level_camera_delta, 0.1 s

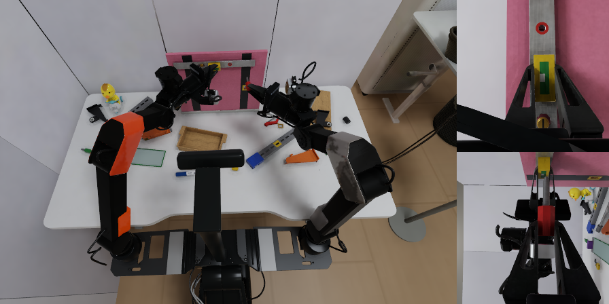R 62 544 534, -77 0 64, 1 100 1, 15. L -50 545 625, 70 -1 72, 1 100 1, 18. Camera 806, -1 87 49, 100 1 0

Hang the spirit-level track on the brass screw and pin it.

R500500500500500500485 L508501499500501500487
